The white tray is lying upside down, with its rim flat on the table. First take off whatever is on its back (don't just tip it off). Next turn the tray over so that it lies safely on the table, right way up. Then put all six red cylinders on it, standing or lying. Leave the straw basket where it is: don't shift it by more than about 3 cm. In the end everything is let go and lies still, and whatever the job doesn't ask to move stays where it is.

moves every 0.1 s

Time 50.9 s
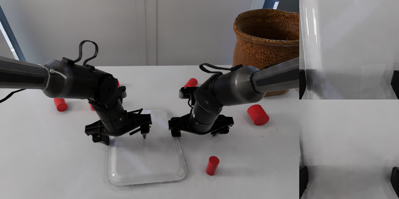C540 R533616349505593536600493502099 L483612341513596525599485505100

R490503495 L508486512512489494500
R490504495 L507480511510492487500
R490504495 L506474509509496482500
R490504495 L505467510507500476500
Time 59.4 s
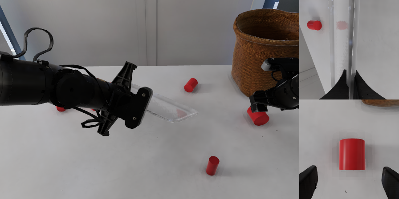C540 R582598356500587550600497506077 L490587343544568558459573445006

L499539503502496498495
L499532502502497499495
L499528501
L499527501
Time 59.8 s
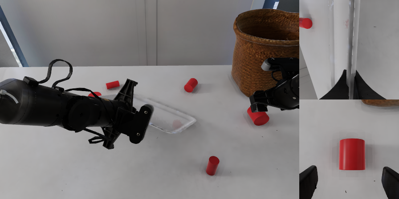C540 R582598356500587550600497506077 L490597344543567560462574445006

L496529497499500501514
L494530493498501502505
L493532490496501504509
L491536488493500506506
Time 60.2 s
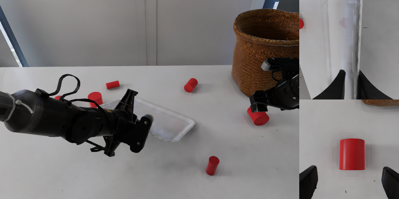C540 R582598356500587550600497506077 L490604343543568560461573444016

L490537487491499507517
L489536487489499508513
L486528483488499508514
L485518480489499508509
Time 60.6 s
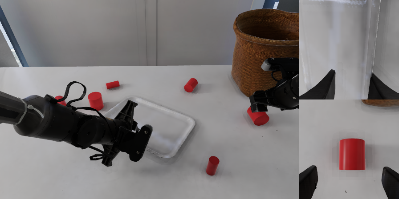C540 R582598356500587550600497506077 L488611340538575554459566438035

L485509479490500507511
L485505479490501505507
L488505483493499506500
L487493485495499505500
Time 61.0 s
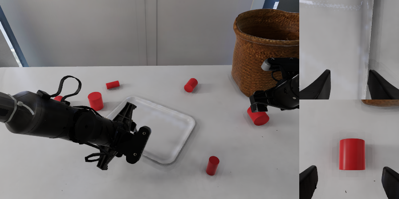C540 R582598356500587550600497506077 L486611336537580548456560434045

L485480485497498505500
L485480487497498505500
L480485498494493502500
L476491508491488499500
